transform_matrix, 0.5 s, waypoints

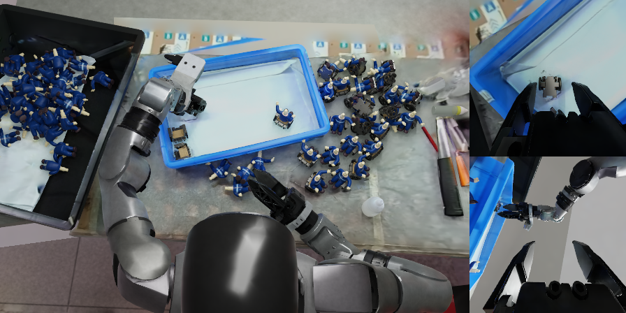R 189 -21 164, 58 77 25, -54 13 83, 59. L 396 122 51, 38 -22 -90, -47 -88 1, 54. Camera -13 6 899, 31 2 -95, 4 -100 0
right matrix: -0.607 -0.543 0.580 0.189 0.619 0.135 0.774 -0.021 -0.498 0.829 0.254 0.164; gripper: 0.059
left matrix: 0.797 -0.470 0.379 0.396 -0.418 -0.883 -0.216 0.122 0.436 0.013 -0.900 0.051; gripper: 0.054

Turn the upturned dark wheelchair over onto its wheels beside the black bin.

right matrix: -0.608 -0.542 0.580 0.189 0.618 0.135 0.775 -0.021 -0.498 0.829 0.253 0.164; gripper: 0.060
left matrix: 0.808 -0.462 0.366 0.400 -0.422 -0.887 -0.188 0.129 0.411 -0.002 -0.912 0.032; gripper: 0.050
